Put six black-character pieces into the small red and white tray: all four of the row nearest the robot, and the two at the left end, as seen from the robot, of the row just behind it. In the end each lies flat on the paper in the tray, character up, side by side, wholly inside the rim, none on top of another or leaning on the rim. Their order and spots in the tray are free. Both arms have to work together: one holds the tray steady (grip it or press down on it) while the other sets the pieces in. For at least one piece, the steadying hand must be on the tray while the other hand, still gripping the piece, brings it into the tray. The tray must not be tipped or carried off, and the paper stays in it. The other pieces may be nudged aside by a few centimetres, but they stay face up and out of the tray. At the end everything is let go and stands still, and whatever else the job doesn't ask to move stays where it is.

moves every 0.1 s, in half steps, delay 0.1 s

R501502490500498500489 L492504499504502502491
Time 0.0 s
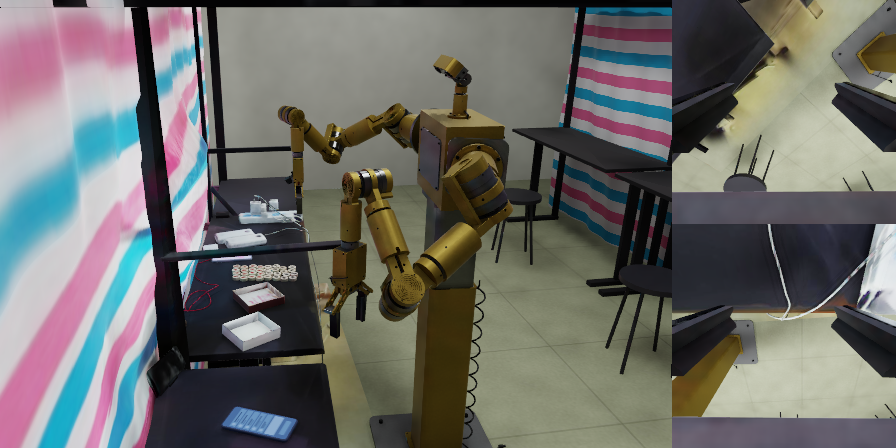C520 R462694812500600502490498599092e494642848 L508692575499600499561502579092e539646541

R503502476500496500489 L484506500507508507491
R506504450498492502483 L470512503514512516485e552494454
R506506428496486504490e488490479 L455518507522516521491e575502444
R511508403495478506485e486490466 L438518515531518530486
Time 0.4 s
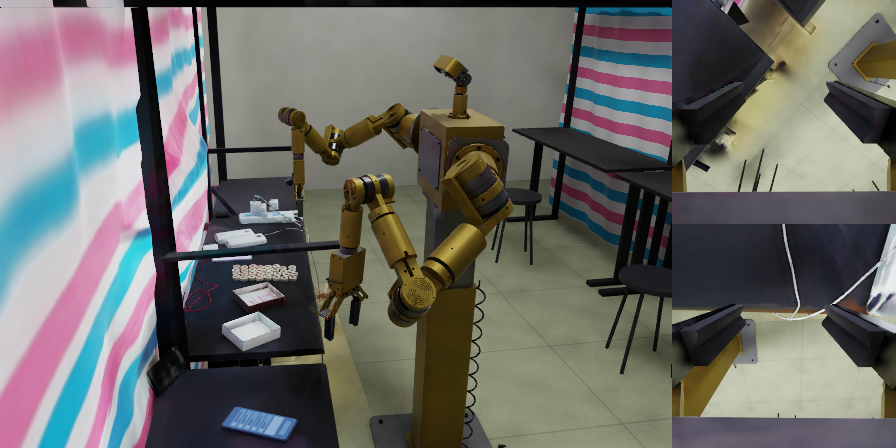C520 R463695806500600502485498599075e493643845 L502694577491599508567500574077e546647537

R512508393497472508490 L421514539542518537491
R512510379493464507484 L416512563546516538486
R514510375493462507490 L414510583548512538491
R516510377493462509485e487496440 L416506601547510532486
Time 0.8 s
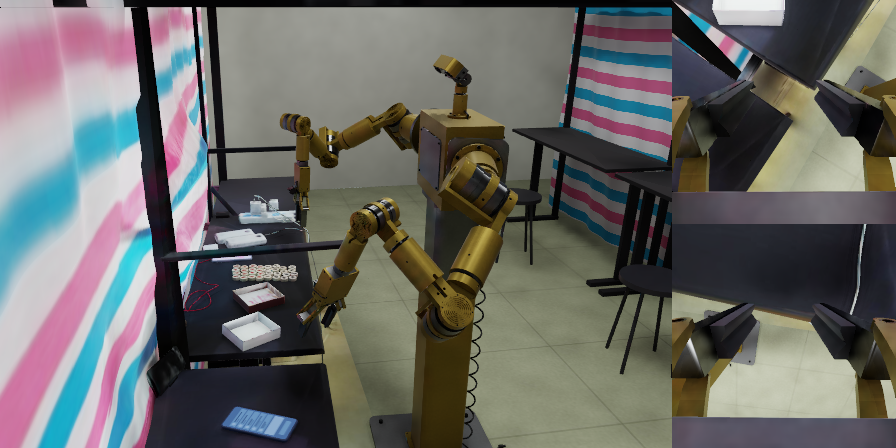C520 R465697785495600498465500594055e491643835 L483695586466585539577501564060e564655532

R517508373493458509491e488494444 L419506609543508527491
R514508381495458509485 L414502619537506524486
R516508377493460509490 L416502621534504520492
R514510377493464509494 L415498625532506518495
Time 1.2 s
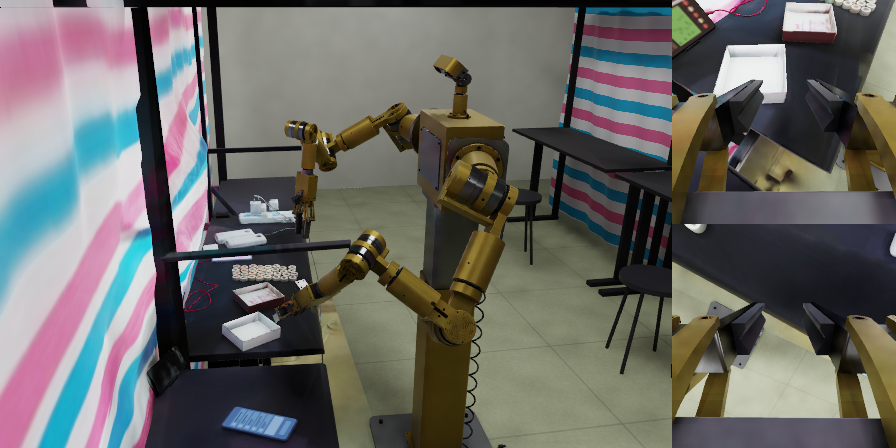C520 R468700760490599491439501579037e489644822 L464696607453562562580500560043e567669545

R512512379493466507500 L417496625530506518500
R503516386493470505500 L417492625528504517500
R496518395495476506500 L419492628528504517500
R489516422498484504500 L423494622524506515500
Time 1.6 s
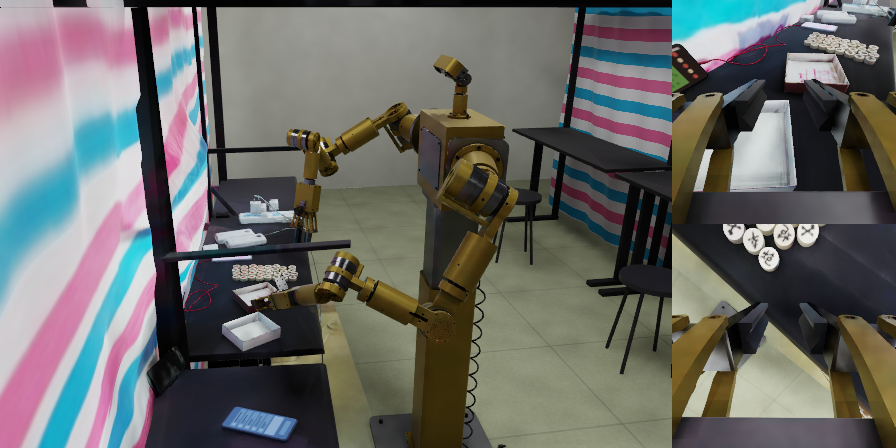C520 R468703737487598483423501563033e490645810 L445696629447541574581500559040e560677562

R484512444498488502500 L429498613519504512500
R484508464 L446502588511504507500
R489504477 L462506570508504503500
R493500487 L480510538502502500500
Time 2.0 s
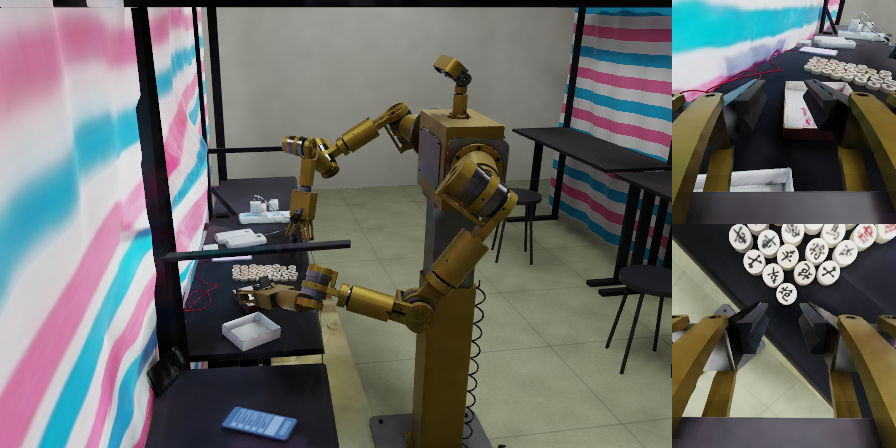C520 R465706727488597481418501558033e491644803 L432699648446529579582499557040e551679575

R499498494 L496514518496502498500
L501512508
L501504508
L501498508
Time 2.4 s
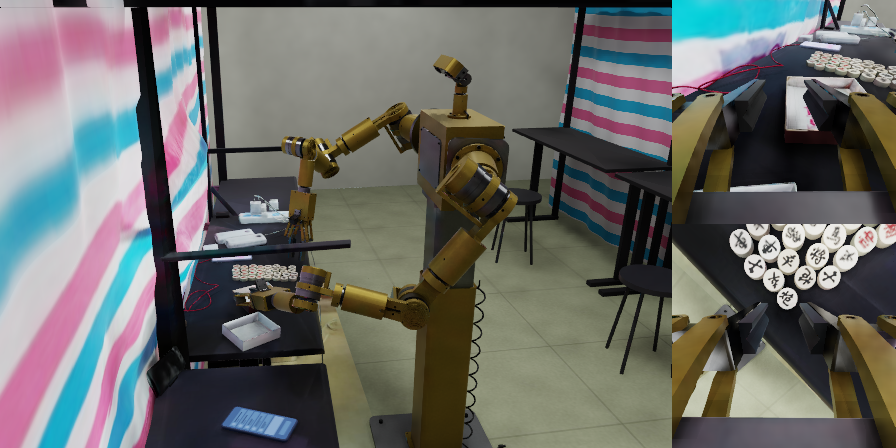C520 R465706726488597481418501558033e491644802 L430702650446532578582499557040e549678578

L501494508
L501492506
L501492506
L501494506
L501494506
L499492506
L501492508
L501492508
L501492506
L499490506
L501492508
L501492508
R494514503 L499492508
R489526505502502502500 L499494510498502500500
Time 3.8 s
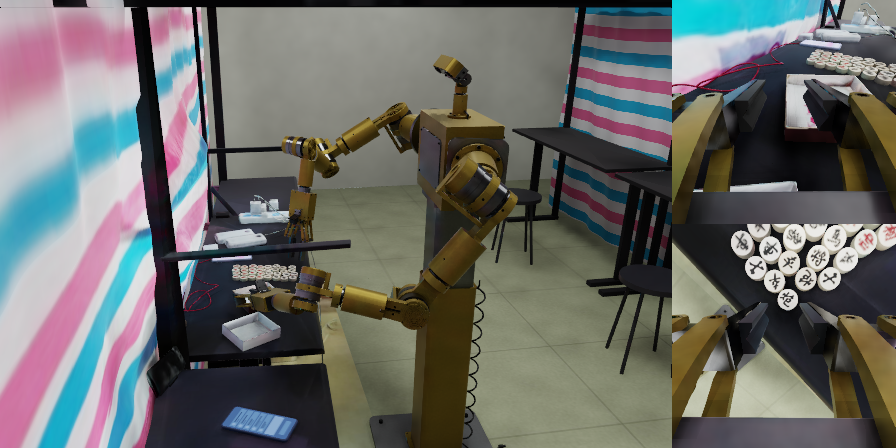C520 R464706725487597481418501557033e491644802 L430703650447532578582499557040e549678578

R494528503 L496494514
R498526498 L494492517498504500500
R498522496 L492496521496504498500
R499520494 L490498521494504497500
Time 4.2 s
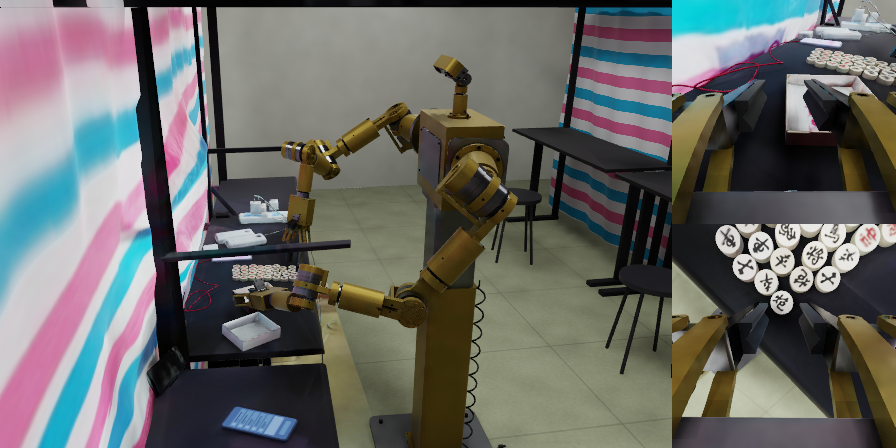C520 R462711725486597482419499558033e492646802 L429704652448534578583498556040e547677578

R497512494 L494508517496504500500
R496506496 L497514512496504500500
R495502493 L499516510
R495500491 L499512508
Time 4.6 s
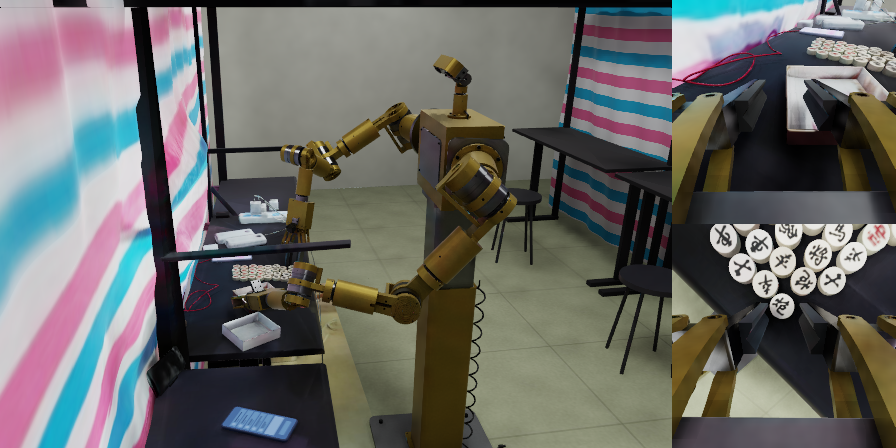C520 R462714724486597482419499558033e492646801 L428708653450538578584499555040e544675579

R497500492 L501508508
R498500496 L501502508
R500500498500500500479 L501496508
R500498500500500500479 L501492508
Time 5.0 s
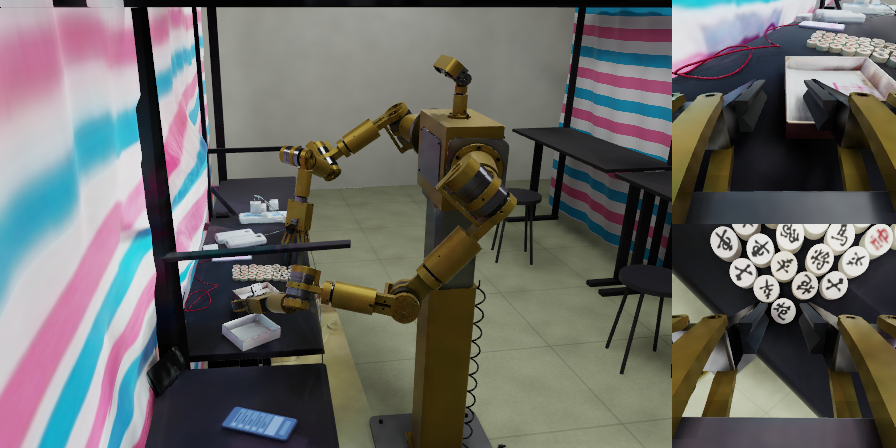C520 R461714723486597482419499558030e492646800 L428711654450539578584499554040e543675580

R500482500500500500487 L501492508502502502460
R498466500500500500492 L501492506502502502460
R491438475494498503492 L501492506500500500472
R483416452489500509492 L501492506500500500492
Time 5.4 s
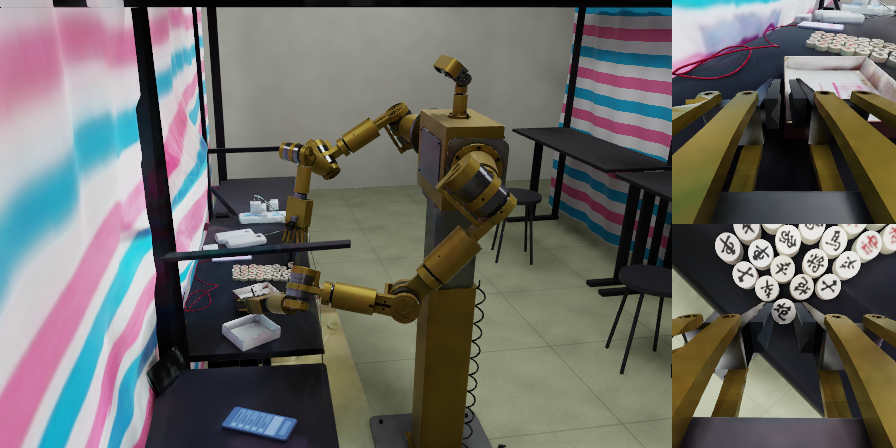C520 R461709723486597482419499558022e492644799 L428711654450538578584499554005e543675580

R470442414484500514490 L501492508
R461476381480498516490 L499494508
R467496371478500516490 L499494508
R467500369478500518490 L501492508
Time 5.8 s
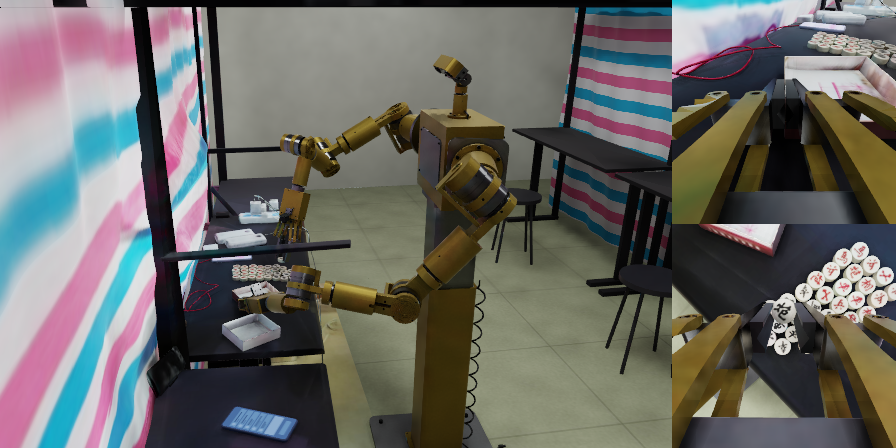C520 R453699703476592469419498558022e492640791 L428711654450538578584499555001e543675580

R469502372478498518490 L501494508
R469502372478498518490 L501492506
R470502374480500516490 L501490506
R472504374482500512490 L501492508
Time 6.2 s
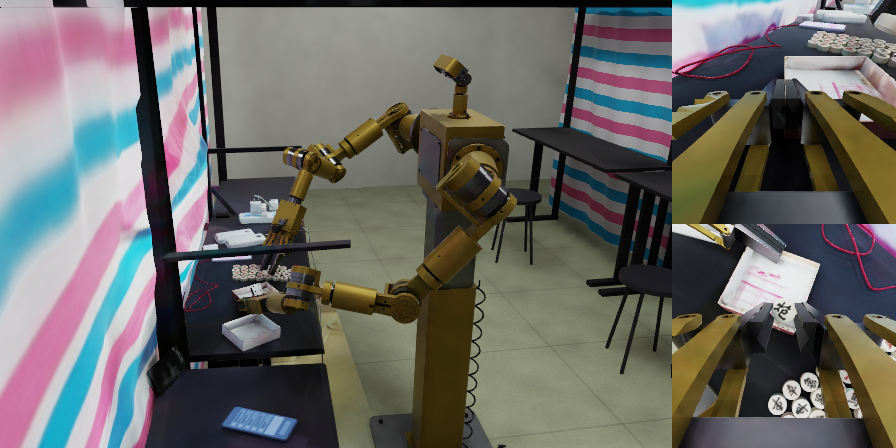C520 R444699676463582455419497559022e498642781 L428711654450538578584499555001e543675580

R481510399489498509490 L499492508
R488516426493498505490 L501492508
R496518461 L501492506
R503522488 L501492506
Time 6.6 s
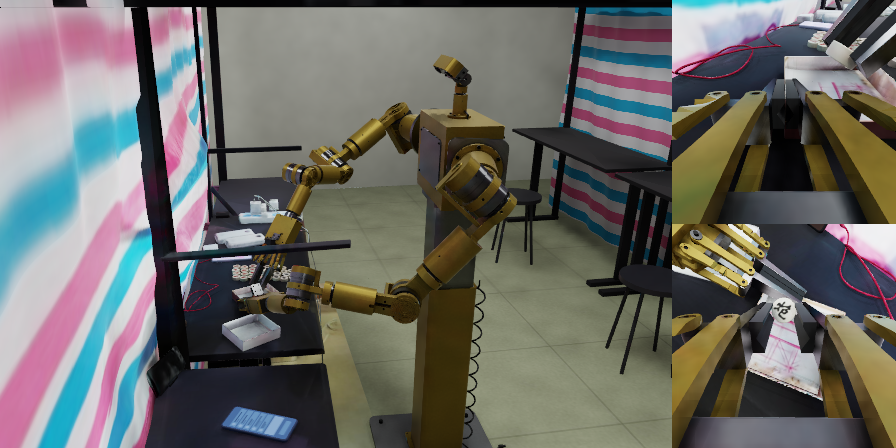C520 R439702658459576449419496559022e504640770 L428711654450538578584499555001e543675580

R502514500 L499492508
R502506502 L499492508
L501492506
L501492506
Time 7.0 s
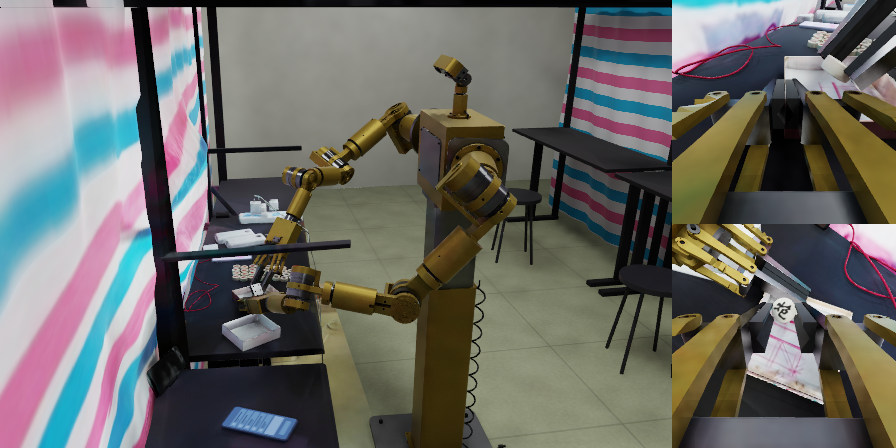C520 R440703658459575449419496559022e505640769 L428711654450538578584499555001e543675580

L501492508
L501492508
L501492506
L499492506
L499492508
L501492508
L501492506
L501492506
L501492508
R496508496 L499492508
R495516493498500498490 L499492508
R498524496 L501492506
R498526500 L501492506
R502524500 L501492508
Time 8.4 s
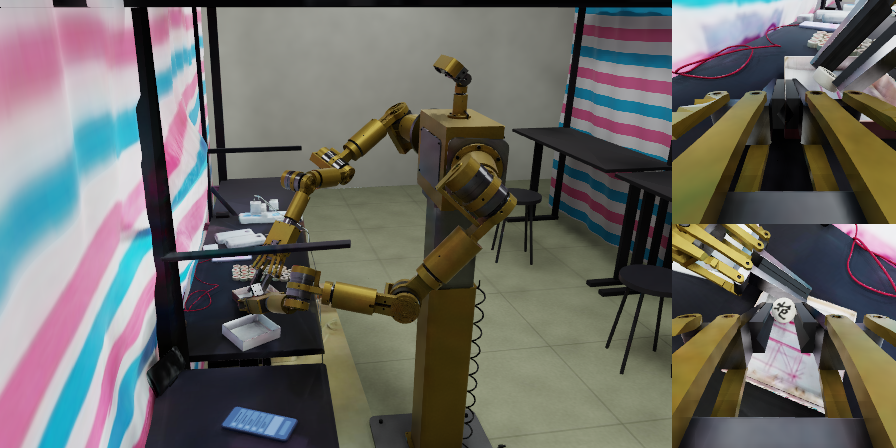C520 R438707657459575448419497559022e505640768 L428711654450538578584499555001e543675580

R502522500 L499490508
R502514500 L501492508
R502508500 L501492506
R500502498500500500514 L501492506
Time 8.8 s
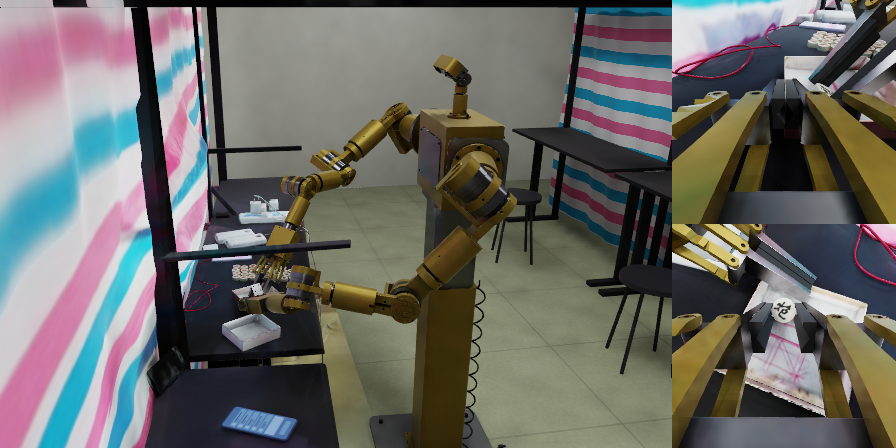C520 R439710657460575448419497559022e506641768 L428711654450538578584499555001e543675580

R500502500500500500513 L499492506
R500484500500500500511 L501492508
R500464500 L501492508
R513454530504502496500 L501492508
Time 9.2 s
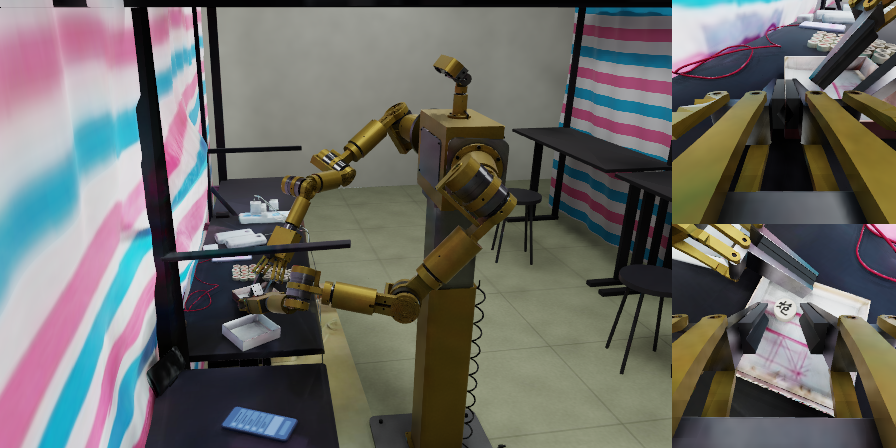C520 R440710657460576449419497559034e505641769 L428711654450538578584499555001e543675580

R523452561509504493500e465494540 L499492506
R531472596513508489500e461502556 L499492506
R538492621518510486500 L501492508
R546502628520512482500 L501492508
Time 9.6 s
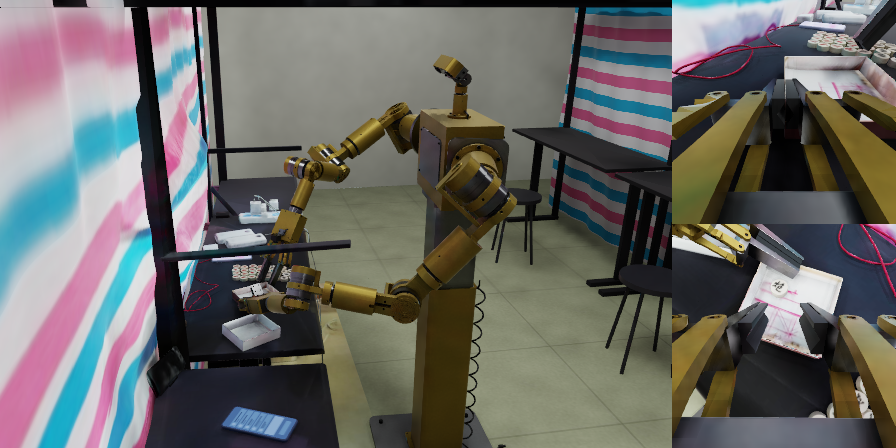C520 R447702671464583456422499562034e500641776 L428711654450538578584499555001e543675580

R546504628520512480500 L501492506
R546502626520512480500 L501492506
R546500626520512480500 L499492508
R546502624518510482500 L499492508
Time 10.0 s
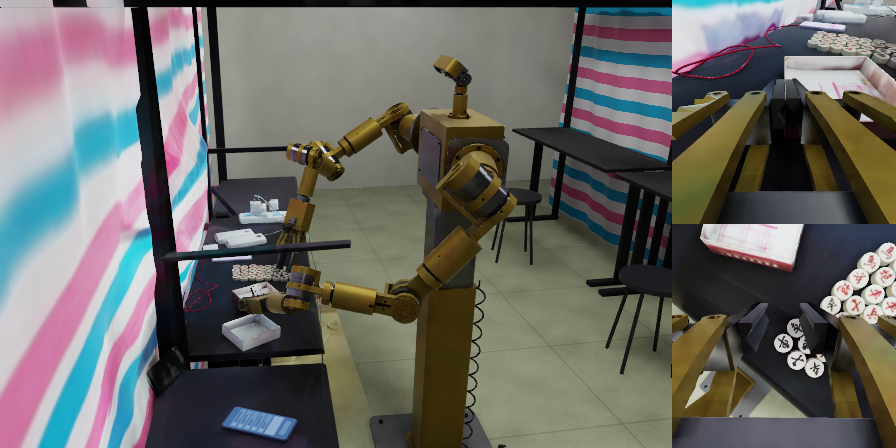C520 R459704698475593473427501569034e495642785 L428711654450538578584499555001e543675580

R544506622516510486500 L501490508
R530524590511508491500 L501492506
R518538556507504493500 L501492506
R503530523504502496500 L499492508
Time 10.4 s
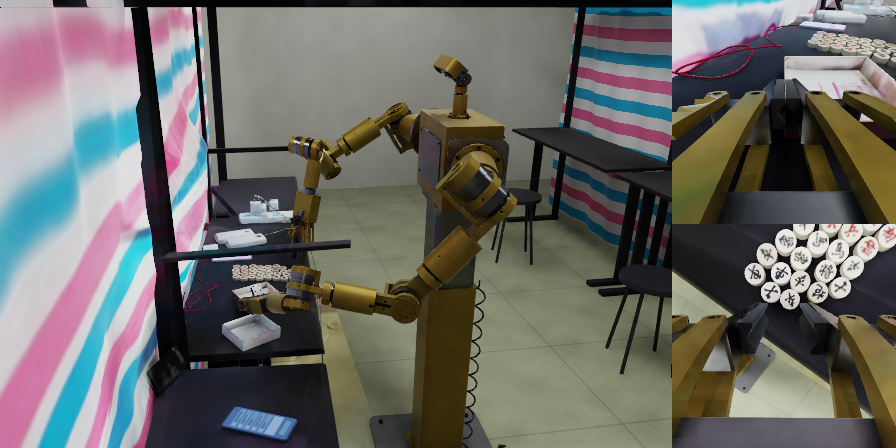C520 R466706718483597483431501573034e493643794 L428711654450538578584499555001e543675580

R490516499 L501492508
R493504493 L501492506
L501492506
L499492508
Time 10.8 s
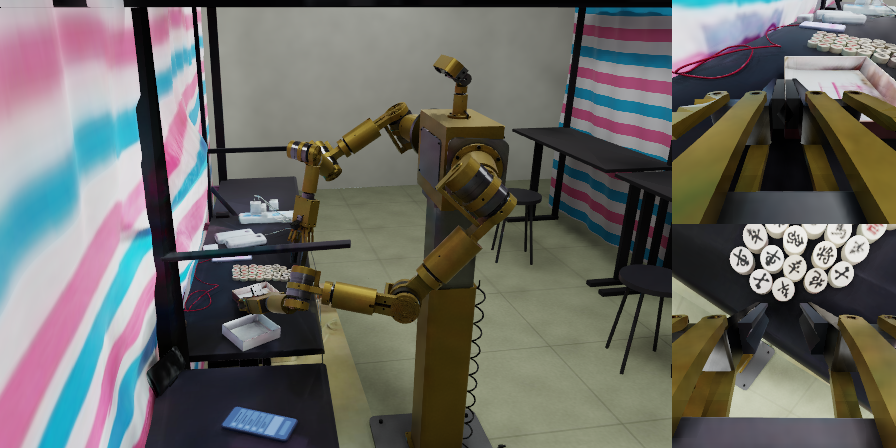C520 R466709720484597485433500574034e493645795 L428711654450538578584499555001e543675580

L499492508
L501492508
L501492506
L501492506
L501492508
L499492508
L501492508
L501492506
L499492506
L499492506
L501490508
R500512498 L501492508
R498522498 L501492508
R496522496 L499492506
R496520496 L499492506
